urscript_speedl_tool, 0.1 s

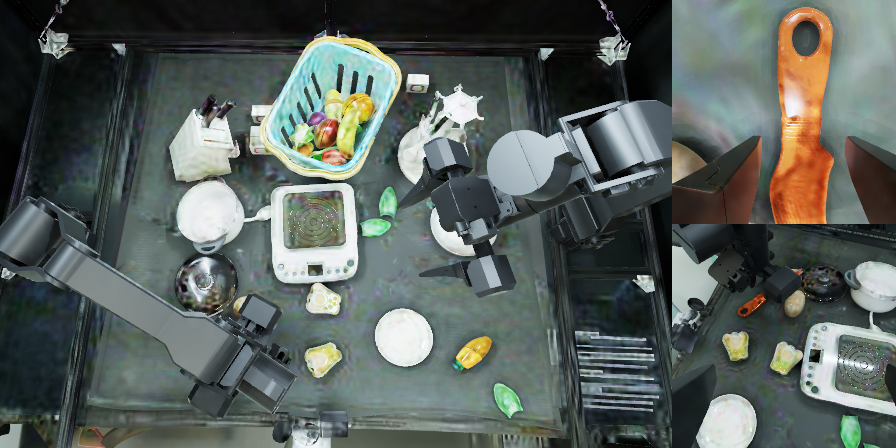R 98 572 157, -72 67 -19, -26 -1 96, 86. L -160 839 26, -2 100 1, -47 0 -88, 42. Camera 878, -1 96 29, 100 1 0

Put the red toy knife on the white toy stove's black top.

speedl(in_tool([0.000, 0.000, 0.000, 0.00, 0.00, 0.00]), a=5) # right
rq_move(0) # right
speedl(in_tool([0.002, 0.001, 0.015, 0.00, 0.00, 0.00]), a=5) # left
rq_move(132) # left
